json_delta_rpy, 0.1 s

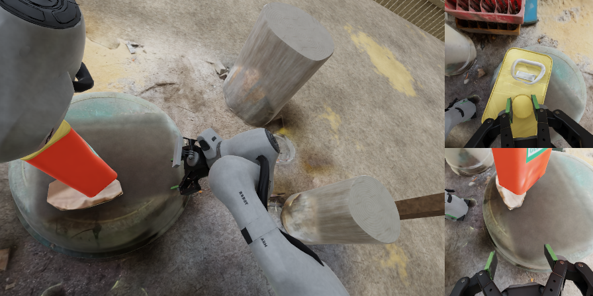R 505 99 386, -15 57 -81, 97 26 0, 88. L 483 405 568, 5 40 -91, 100 -9 1, 40. Camera 292 112 1028, 48 -21 -85, 16 -93 32

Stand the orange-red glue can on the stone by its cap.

{"left": {"position": {"x": -5.0, "y": -0.4, "z": -0.1}, "rotation": {"roll": 0.2, "pitch": -0.3, "yaw": 1.7}, "grip": 0.28}}
